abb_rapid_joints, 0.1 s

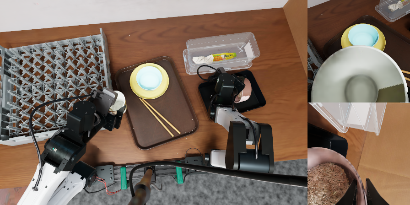R joints -9 87 25 33 41 -75, 325 -422 117, 55 -76 -36, 27 -25 93, 8. L joints -33 47 46 -37 2 0, 235 97 236, 66 -44 -61, -55 -84 0, 74. Camera 20 -27 906, 29 -2 -96, -10 -100 -1
T_ROB_R: MoveAbsJ [-8.7,86.6,25.1,33.2,40.7,-75.2], vmax, fine, tool0;
T_ROB_R: g_MoveTo 8.4;
T_ROB_L: MoveAbsJ [-33.1,46.9,45.9,-36.6,1.6,0.3], vmax, fine, tool0;
T_ROB_L: g_MoveTo 73.9;

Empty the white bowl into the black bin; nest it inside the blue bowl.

T_ROB_R: MoveAbsJ [-4.3,91.0,23.2,42.2,51.7,-81.4], vmax, fine, tool0;
T_ROB_R: g_MoveTo 0.0;
T_ROB_L: g_MoveTo 33.7;
